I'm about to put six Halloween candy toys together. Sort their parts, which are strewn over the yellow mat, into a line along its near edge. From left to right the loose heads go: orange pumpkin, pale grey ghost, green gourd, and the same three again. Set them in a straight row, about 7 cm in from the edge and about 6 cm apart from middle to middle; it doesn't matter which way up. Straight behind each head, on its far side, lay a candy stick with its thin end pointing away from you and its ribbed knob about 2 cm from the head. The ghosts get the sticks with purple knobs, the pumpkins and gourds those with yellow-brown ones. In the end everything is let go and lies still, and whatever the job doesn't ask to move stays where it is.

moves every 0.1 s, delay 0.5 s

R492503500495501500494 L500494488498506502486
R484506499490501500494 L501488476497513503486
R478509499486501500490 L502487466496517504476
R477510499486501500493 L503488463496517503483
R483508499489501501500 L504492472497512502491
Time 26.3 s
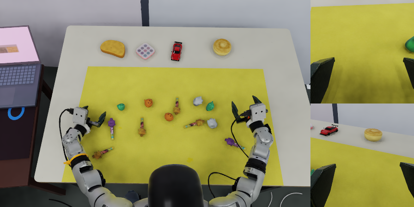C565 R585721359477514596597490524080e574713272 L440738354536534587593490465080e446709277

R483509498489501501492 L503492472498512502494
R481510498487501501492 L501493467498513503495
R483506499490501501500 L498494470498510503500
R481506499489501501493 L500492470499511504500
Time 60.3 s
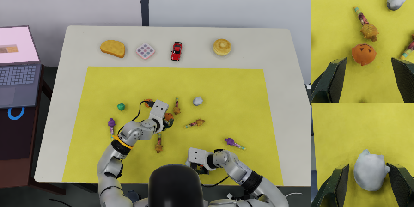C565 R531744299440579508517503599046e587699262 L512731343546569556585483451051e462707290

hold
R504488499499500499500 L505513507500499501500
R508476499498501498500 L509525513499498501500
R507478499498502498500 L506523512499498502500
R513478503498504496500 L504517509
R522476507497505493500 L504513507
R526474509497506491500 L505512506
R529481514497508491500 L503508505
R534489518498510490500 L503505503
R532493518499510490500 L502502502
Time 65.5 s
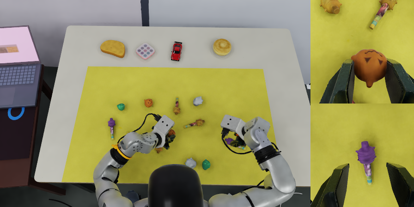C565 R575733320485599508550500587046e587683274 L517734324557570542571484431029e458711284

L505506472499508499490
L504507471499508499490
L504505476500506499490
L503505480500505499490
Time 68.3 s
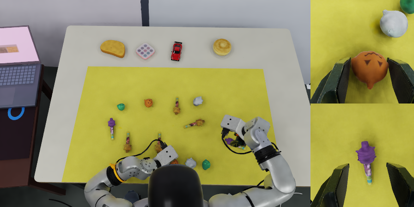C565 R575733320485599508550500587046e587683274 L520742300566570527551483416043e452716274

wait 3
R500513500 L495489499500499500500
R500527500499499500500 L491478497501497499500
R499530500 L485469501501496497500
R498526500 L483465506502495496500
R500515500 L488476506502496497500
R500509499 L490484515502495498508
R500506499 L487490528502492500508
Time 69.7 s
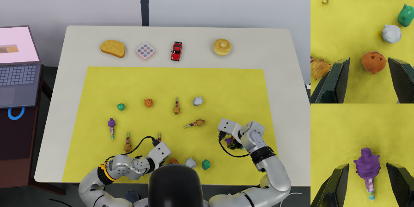C565 R574743320485599507549501587046e586688274 L514730302567566535557485419047e447712275

R500504498 L482498544501487502500
R499503498 L482498543501487502500
L483499542502487502500
R500501500499500500460 L483498542502488502500
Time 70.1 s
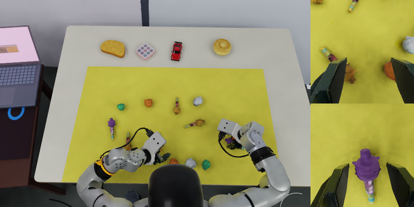C565 R574744321485599508549501587046e586689274 L509728314561566543566487426051e447709277

R500501500499500500460 L483499543502488502500
R500501500500500500468 L484498539501488502500
R500500500500500500475 L484499539501488502500
R500500500500500500475 L484498538501488502500
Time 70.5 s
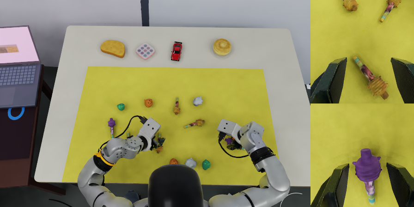C565 R574744320485599507549501587046e586689274 L503728328553567552576490436051e448707281

R500500500500500500475 L485498533501489502500
L488498528500490502500
L489498524500492502500
L490498522500492502500
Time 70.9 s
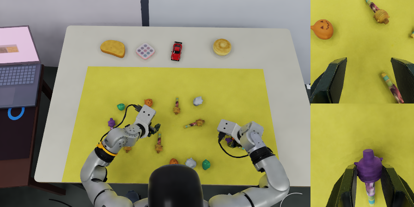C565 R574744320485599507549501587026e586689275 L498728341544568558584492446051e450704285

L492498518500494501500
L495498515500495501500
L495499513501495501500
L497500512501495501500
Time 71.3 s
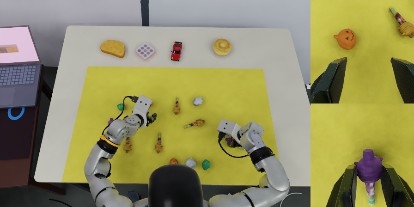C565 R574744320485599507549501587026e586689275 L494729350535570562589495455051e454702289

L497499511501496501500
L497498511501496501500
L497498511501496501500
L499497509502497501500
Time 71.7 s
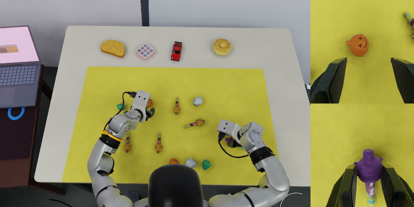C565 R574744320485599507549501587026e586689275 L492731355530571563592496461051e456700291

L499495506
L499494504
L500494504
L500494504
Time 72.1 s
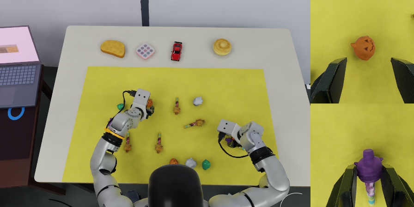C565 R574744320485599507549501587026e586689275 L492732357527572564594496465051e458700292

L499494503
L500495502
L500496502
L500496502
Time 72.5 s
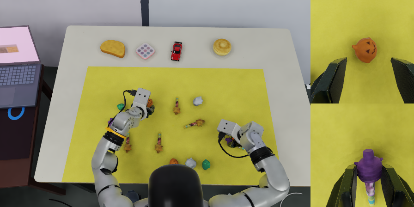C565 R574744320485599507549501587026e586689275 L492733358526572564594497466051e459700293

L500498501
hold
hold
hold
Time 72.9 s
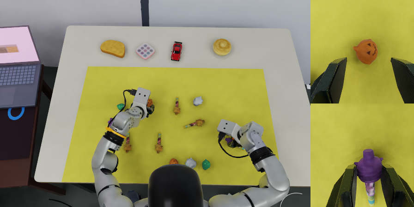C565 R574744320485599507549501587026e586689275 L491732358525571565594498466051e459700293

R499492500500495500490
R499483499500490500490
R494480500500483499490
R490481500501479499490
R485487499500476499490
R484489498500476500490
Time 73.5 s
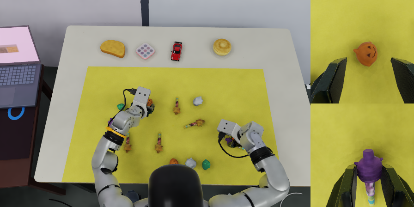C565 R575744320485599507549501587026e586688275 L491731359525571566594498466051e459700293

R481492499500476500490
R480494498500476500490
R480496498500476500490
R481497498499476500490
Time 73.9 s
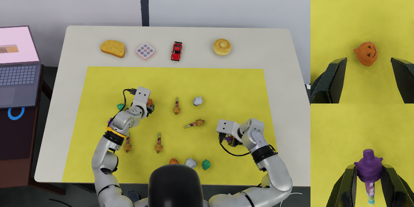C565 R572738320485599503528501596026e586686275 L491731359525571566594498466051e459700293

R480497499499475500490e495495510
R481497499499476500490e495493510
R482499496499477500490
R481502494498477501490
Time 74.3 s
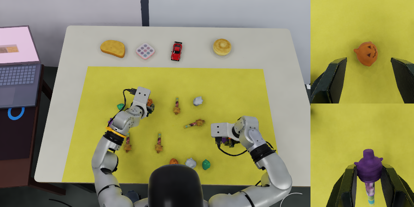C565 R565736319484599497497502600026e585685277 L491731359525571566594498466051e459700293

R480500496499476501490
R480499499500476501490
R482499499501477501490
R481499499501477501490e492494511
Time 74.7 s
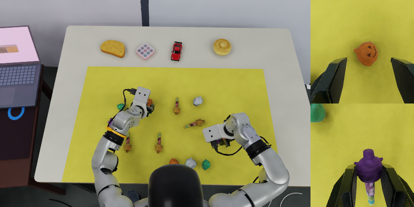C565 R558735318486599492469503595026e583685280 L491731359525571566594498466051e459700293

R481498499502476501490e492492512
R480499498501476501490
R479503495500477502490
R480501497501477502490
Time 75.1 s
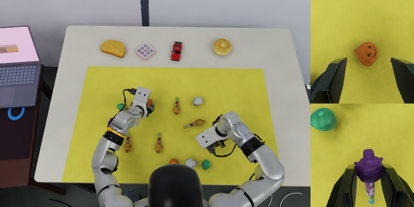C565 R552736317486598488446503584026e581685283 L491731359525571566594498466051e459700293

R481501499502477501490
R481501499501476501490e487494514
R482503499501476500490e485492515
R483506497500477500490
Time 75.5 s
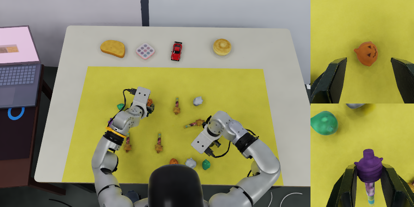C565 R545736316489598486424501565026e578684286 L491731359525571566594498466051e459700293

R488506496498485500490
R492506500500487500490
R493506501500487500490
R492506501500486500490e488495508
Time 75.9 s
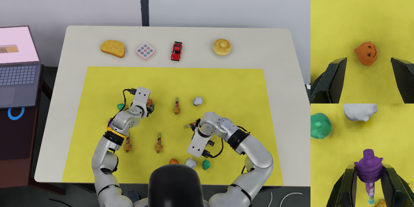C565 R538737316493599485407499538026e573685291 L491731359525571566594498466051e459700293

R496505501500490499490e490493507
R499506500500493499490
R498508499499495500490
R498506501500496500490
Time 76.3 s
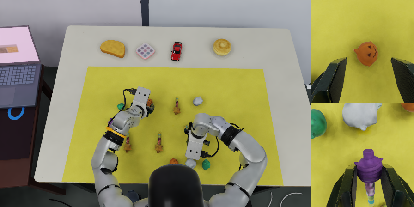C565 R535740315496598483403500523026e570684293 L491731359525571566594498466051e459700293

R499505501
R499504500
R498502500
R498501500e497495502
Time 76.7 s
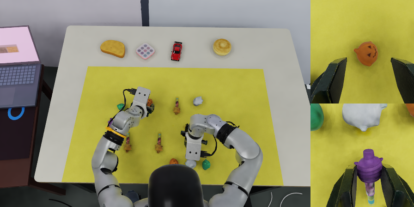C565 R534742315498598483401501513026e567684295 L491731359525571566594498466051e459700293

R498501500e497494502
hold
R497500499500500501517
R497498500500500501517
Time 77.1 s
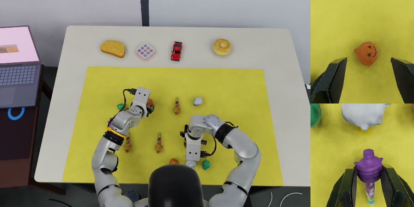C565 R534744315499598483401501511026e566684296 L491731359525571566594498466051e459700293

R498498501500500501514
R498498501
R498498500
hold
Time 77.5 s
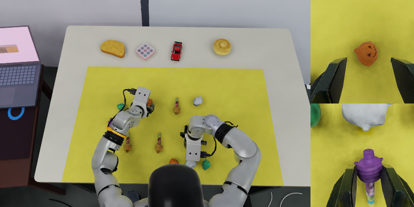C565 R534744315499598483401501511027e566684296 L491731359525571566594498466051e459700293

hold
hold
hold
hold
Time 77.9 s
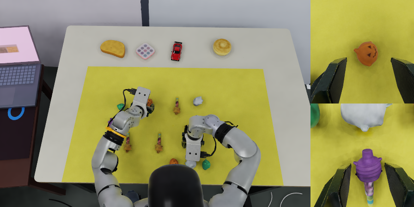C565 R534744315499598483401501511041e566684296 L491731359525571566594498466051e459700293

hold
R500490502502502500500 L503512507
R500479503504504500500 L506525515500499500500
R500482502503504500500 L504522514
R503482509506507500500 L502517511
R507479519509510500500 L502515509
R512481530512513498500 L505512508
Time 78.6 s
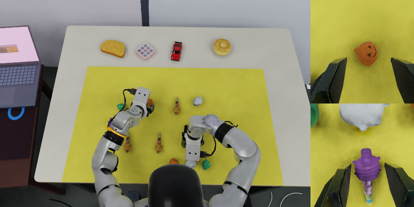C565 R534742315498599484401500513041e567682296 L492734360526571565594497467051e460700293

R513488535512514497500 L503507506
R511494526508510497500 L501502503
R512497525508509497505 L503500502
R511498524508509497505 L504499501
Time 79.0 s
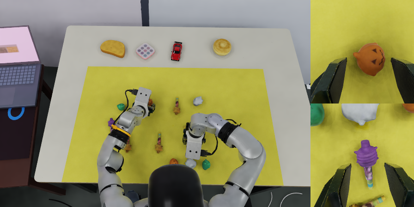C565 R535736319498600491402499520041e568679295 L493741363525572565595497468051e464700294

R512499526509509497500 L503499501
R508498519506506498500 L504498501
R507498516505505498500 L504498500
R507498514505505497500 L502499500
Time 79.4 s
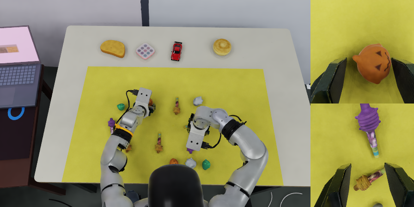C565 R539733327500600501405500532043e568677295 L493743364524571566595497468051e466701295

R507499514505505497500 L502499500
R507499513504504498500
R506499512503504498500
R507499511503504498500
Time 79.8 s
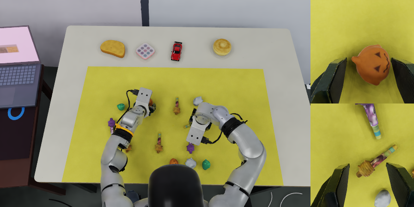C565 R541733334503600508408499540045e567677295 L493743364524571566595498468051e466700295

R506499510504503498500
R507499510504503498500
R505500507502502498500 L500500500500499500460
R504499505 L500500500500499500460
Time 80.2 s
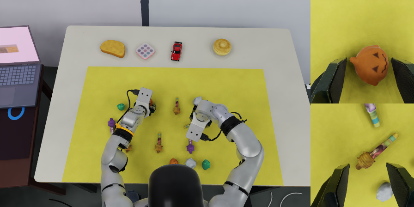C565 R543733338505599512411499545045e566678296 L493743364524571566595498468051e466700295

R503499502 L500500500499500500462
R503499502 L500501500499500500472
R502499502 L499501500499499500473
R503499501 L499502499499500500473
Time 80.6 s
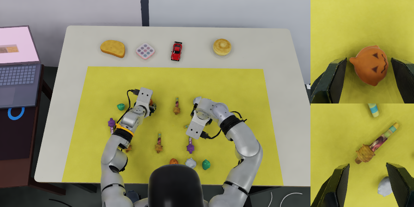C565 R544733340506599514412499548045e565678296 L493743364524571566595498467038e466700295

R502500501
hold
hold
hold
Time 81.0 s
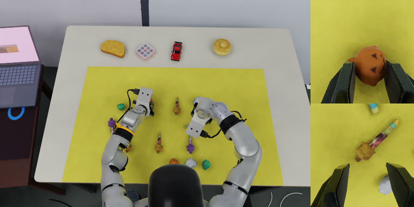C565 R544733341507599514412499548046e565678297 L494742365524571566595498468028e467700295

hold
L500486500500502500490
L500473499501503500490
L499468488501506500490
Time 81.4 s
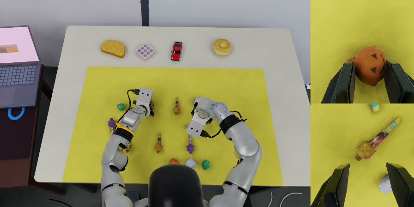C565 R545733341507599515412499548046e565678297 L494742364524571566595498468028e466700295

L499471478500508498490
L497480467500510498490
L497488461500511498490
L500492473501508498490
L501492473501508497490
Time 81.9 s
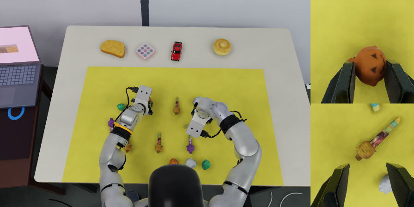C565 R545733341507599515412499548046e565678297 L492736364525571565594499465028e462699294

L495495469501508497490
L493496468501507498490
L496494467502508497490
L495494465502509497490
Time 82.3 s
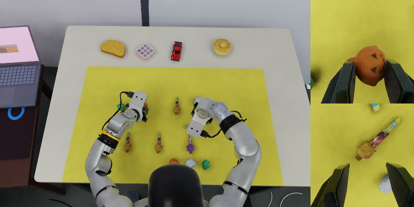C565 R545733341507599515412499548046e565678297 L489732352532572562589499455028e451700288

L491495462502509497490
L494492463502509496490
L494492463502509497490
L493492464503509497490
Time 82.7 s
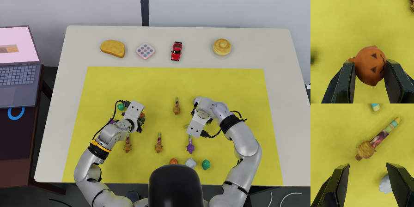C565 R545733341507599515412499548046e565678297 L485732340538572558585498447028e443701279

L493493463503508497490
L492492465503508497490
L495490476504506498490
L494492477504507498490e494488471
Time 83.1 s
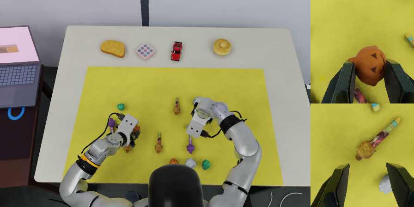C565 R545733341507599515412499548046e565678297 L481733327543572555580498440028e436699269

L493495476503507497490e496489468
L492497483503505499490
L494500491505504501490
L495507492504504501490
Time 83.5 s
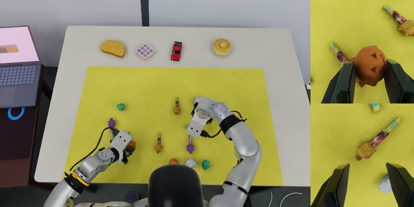C565 R545733341507599515412499548046e565678297 L478733313550571549574495433028e430693256

L493513488501503502490
L494511490502503501490
L495507494
L496507498
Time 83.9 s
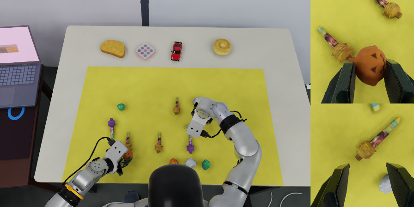C565 R545733341507599515412499548046e565678297 L476733305554569547570494428028e429690247

L497509500500500502490
L497512498
L498512497
L497511497
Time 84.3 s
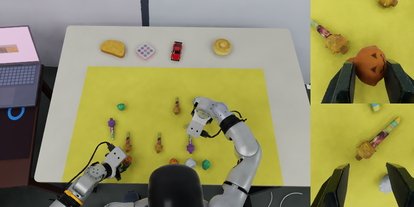C565 R545733341507599515412499548046e565678297 L475737302556569546567496425028e430691244

L497508498
L497507498
L498505498
L498504499
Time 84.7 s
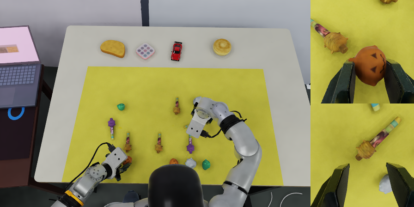C565 R545733341507599515412499548046e565678297 L475739301556570546566497425028e430692243

L498504499
L497504499
L497504498
L497503498
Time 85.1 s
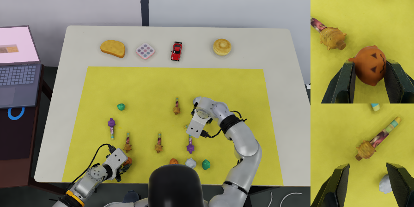C565 R545733341507599515412499548046e565678297 L475741301555570545566497425028e430693243

L498503498
L498503498
L498503497499499501518
L498503498499499501518
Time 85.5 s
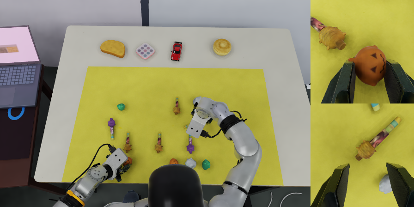C565 R545733341507599515412499548046e565678297 L475741302555570546566497425028e430693244

L499501499500499501514
hold
hold
hold
hold
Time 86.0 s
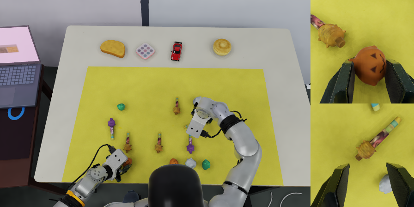C565 R545733341507599515412499548046e565678297 L474742301555570546566497425042e430693243

hold
hold
hold
hold
